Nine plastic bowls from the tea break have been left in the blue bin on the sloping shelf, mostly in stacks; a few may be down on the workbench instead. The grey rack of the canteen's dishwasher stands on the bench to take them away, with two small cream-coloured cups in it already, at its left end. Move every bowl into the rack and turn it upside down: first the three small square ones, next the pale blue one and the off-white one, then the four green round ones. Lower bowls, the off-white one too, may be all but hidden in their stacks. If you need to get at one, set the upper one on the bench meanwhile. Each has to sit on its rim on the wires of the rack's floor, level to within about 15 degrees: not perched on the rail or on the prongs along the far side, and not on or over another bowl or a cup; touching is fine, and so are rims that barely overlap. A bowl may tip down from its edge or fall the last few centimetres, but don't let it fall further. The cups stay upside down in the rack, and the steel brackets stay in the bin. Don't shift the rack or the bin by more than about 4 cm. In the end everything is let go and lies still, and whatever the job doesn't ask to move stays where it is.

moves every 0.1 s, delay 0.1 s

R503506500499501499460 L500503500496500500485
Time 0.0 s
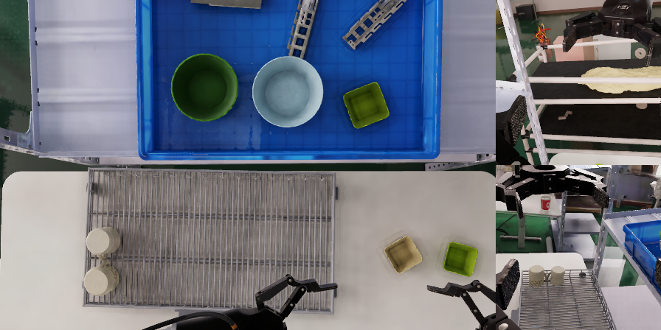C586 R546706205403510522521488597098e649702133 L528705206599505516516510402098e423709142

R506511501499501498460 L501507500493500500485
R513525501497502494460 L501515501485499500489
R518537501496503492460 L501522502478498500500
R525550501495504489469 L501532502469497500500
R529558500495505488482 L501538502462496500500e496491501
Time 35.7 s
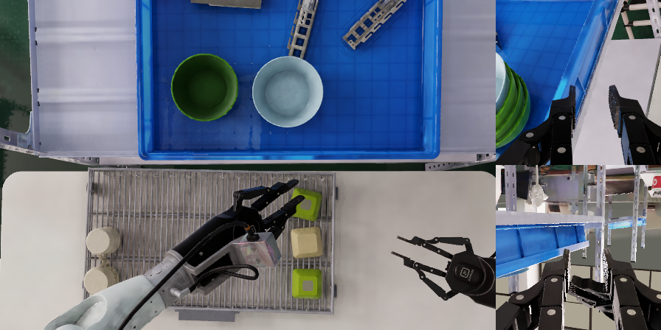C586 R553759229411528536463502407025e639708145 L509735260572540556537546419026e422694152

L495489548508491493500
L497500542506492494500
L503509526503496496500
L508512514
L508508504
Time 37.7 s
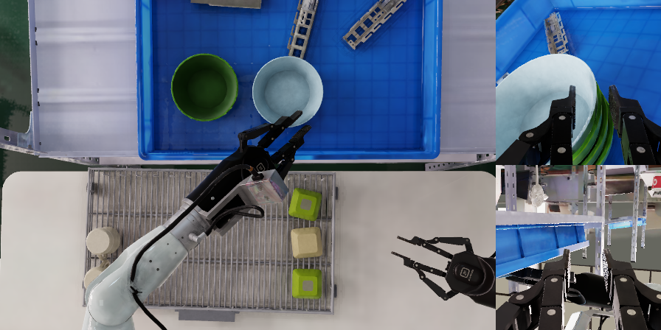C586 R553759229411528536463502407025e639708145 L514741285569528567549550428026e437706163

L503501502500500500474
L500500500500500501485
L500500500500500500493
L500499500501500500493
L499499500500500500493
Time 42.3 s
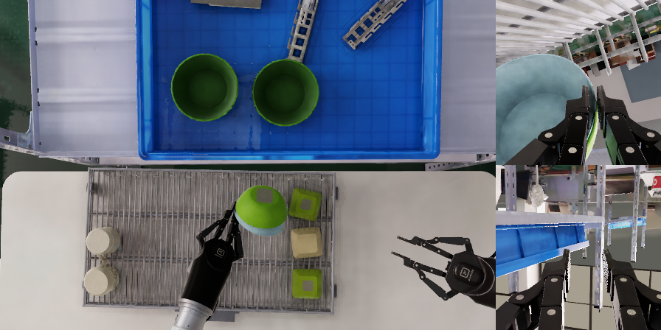C586 R553759229411528536463502407025e639708145 L480820247533540585417470547007e446736128

L503500500
L502500500
hold
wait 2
L500498500
L499495500
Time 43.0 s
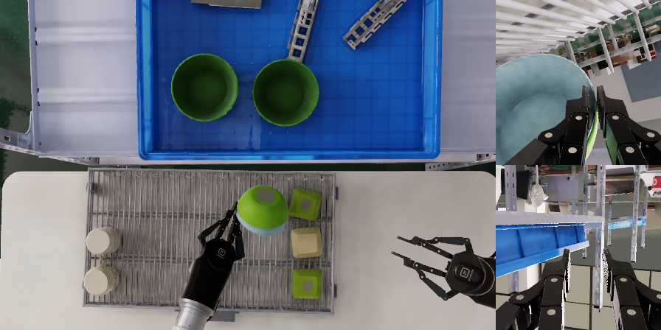C586 R553759229411528536463502407025e639708145 L481820247534540585417470547007e445736128

L498486500
L496481499
L501461497507509510494
L505444496514518520494
L505435495519523525494
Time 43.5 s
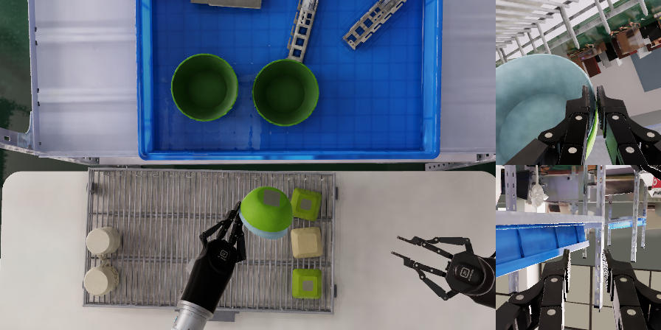C586 R553759229411528536463502407025e639708145 L484808247538537585425459552007e437731124

L506434493521525527494
L507433491523525528494
L507430492524525528494
L506430493524523527494
L505429495526521527494
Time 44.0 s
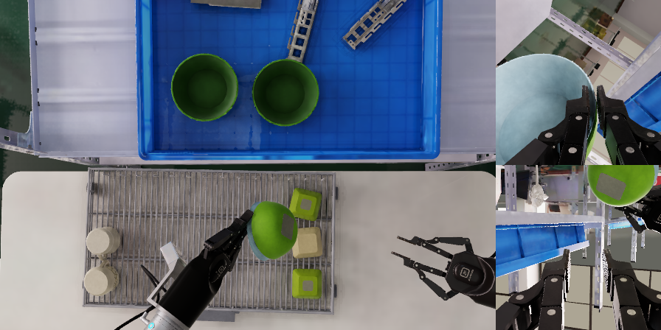C586 R553759229411528536463502407025e639708145 L490776242560528575481414547007e421715124

L507428496527519526494
L508428497527518525494
L510427500529516524494
L510426504531515523494
L514429506534515525494
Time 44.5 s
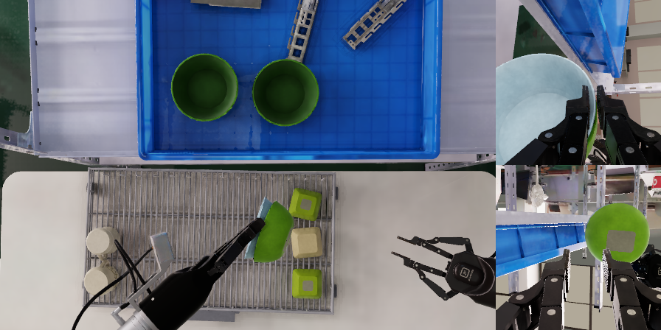C586 R553759229411528536463502407025e639708145 L496740239573522565536407492007e412698127

L516430510537514527494
L518438519540513528494
L518448525542512530494
L519467540540510531494
L518480552539508532494
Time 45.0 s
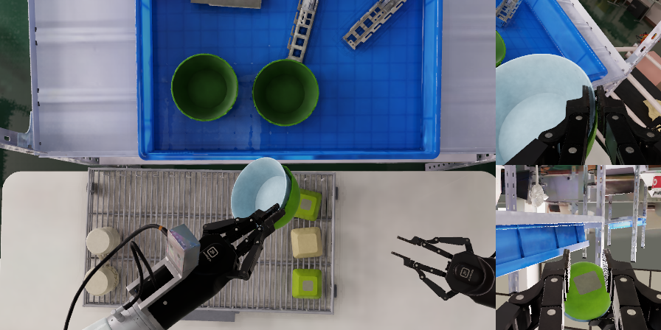C586 R553759229411528536463502407025e639708145 L503719247577520561563458434007e414694134

L520496559535506530494
L523507560531506529494
L523519556524505527494
L523520550519504523494
L518521536513502516494
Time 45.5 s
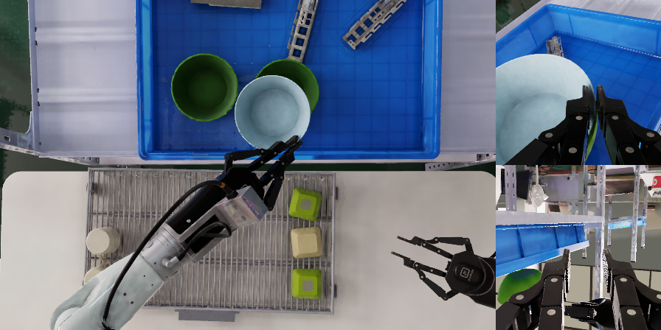C586 R553759229411528536463502407025e639708145 L511725275571526565555536425007e427700156

L513523524507501509494
L506527513503501504494
L502529508
L502524503
L502518501
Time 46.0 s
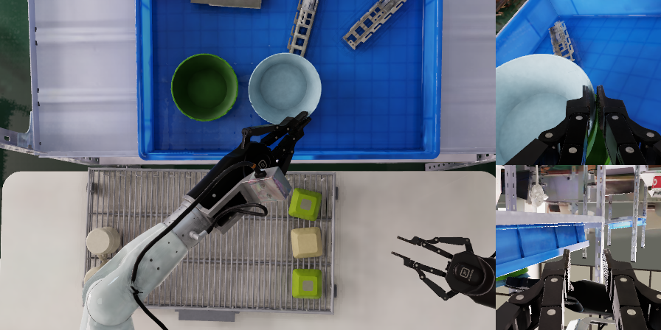C586 R553759229411528536463502407025e639708145 L514738285569529566548551428007e437704164

L502507501
hold
hold
L499499501
L499499501
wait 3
L499499500500500500516
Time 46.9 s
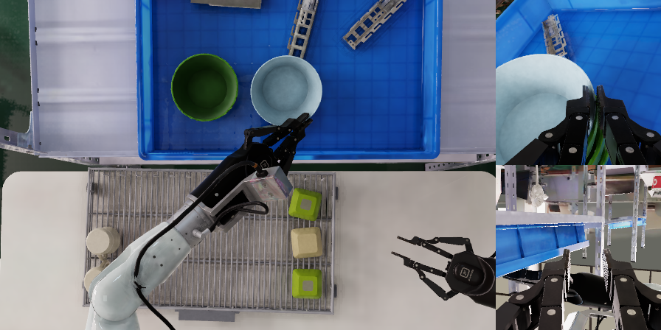C586 R553759229411528536463502407025e639708145 L515741285569529566548550428007e439706164

L500499500500500500516
L500500500500500500513
hold
hold
hold
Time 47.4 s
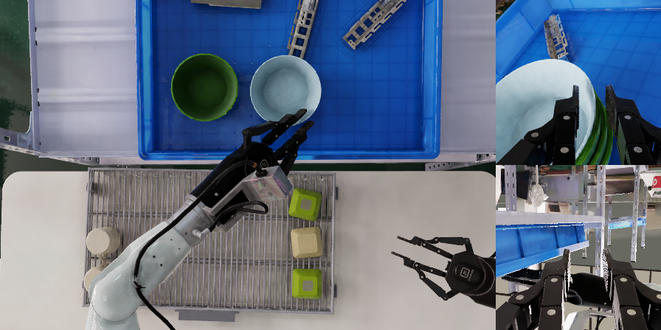C586 R553759229411528536463502407025e639708145 L515741285569528567549550428021e438707164

L501498499504496497500
L502495498509492494500
L502504494505495497479
L501512494499499499479
L499503499500500500488
hold
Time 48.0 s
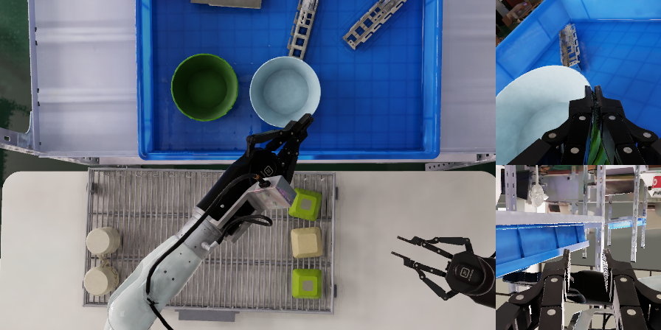C586 R553759229411528536463502407025e639708145 L515739285566520573556552436003e438714157

hold
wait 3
L500495498
L499488497
L498476494
L496466493
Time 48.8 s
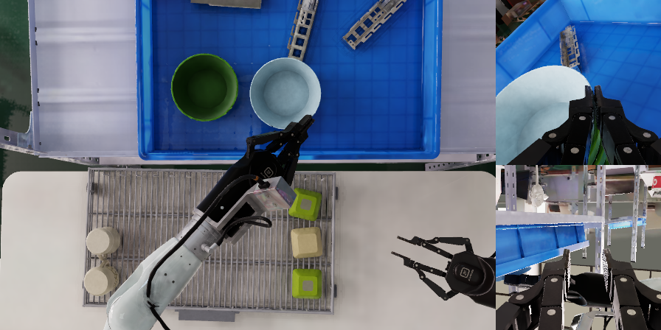C586 R553759229411528536463502407025e639708145 L516736283566520573557550435003e434712155

L491463481497501493498
L486465471492501486498
L482470457484501479498
L482472446479502474498
L479479441473501472498
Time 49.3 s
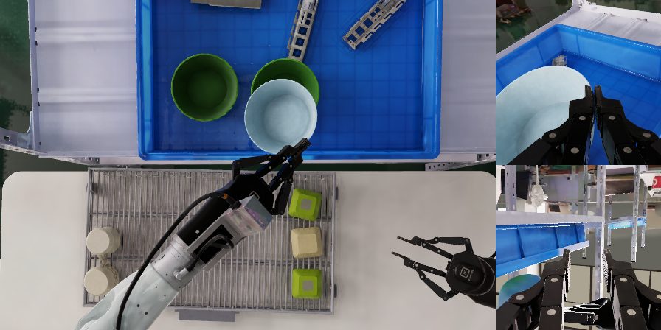C586 R553759229411528536463502407025e639708145 L512717266573513567566514426003e423704146

L478488439467501470498
L478504446464499471498
L477518456461496472498
L477541468460492473498
L476555478460490475498
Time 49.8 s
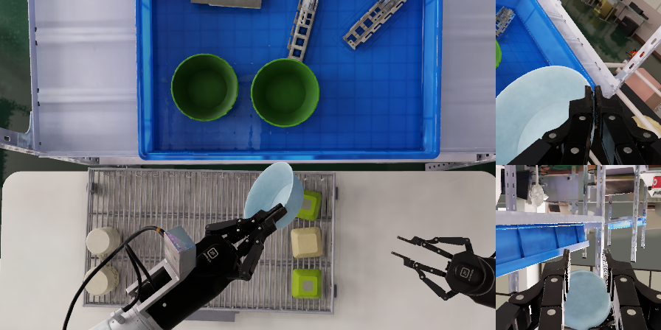C586 R553759229411528536463502407025e639708145 L502717244577513563556439444003e413696130

L479568487462489477498
L479569494467487480498
L484570498470486480498
L488571498472485480498
L489570501473483478498
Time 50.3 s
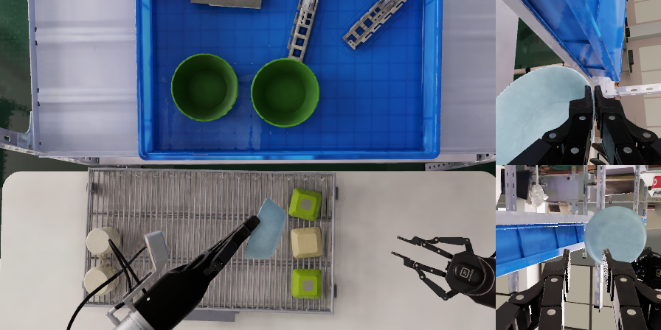C586 R553759229411528536463502407025e639708145 L492748241569524568528404506003e413700125

L491570501473482477498
L491571503474480475498
L491569505475478473498
L490570503475476472498
L490568502475475471498
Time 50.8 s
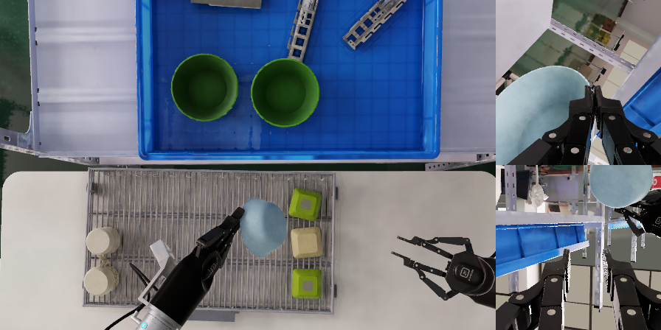C586 R553759229411528536463502407025e639708145 L485782244554532578474418551003e422716123

L491568500476474471498
L492568498478475472498
L498559496485484481498
L502550497492492491498
L503529503498496496498
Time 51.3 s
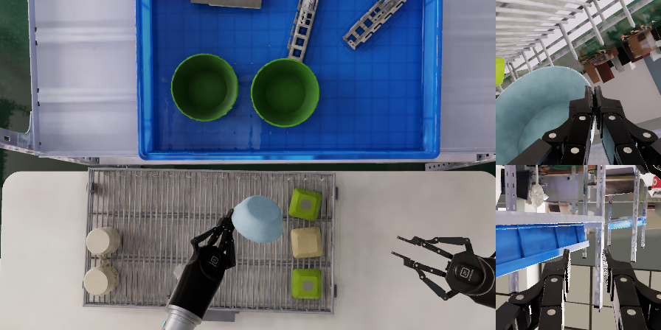C586 R553759229411528536463502407025e639708145 L478817243536544582425462554003e436730124

L505517504
L505508504
L504504504
L504499503
L503498502
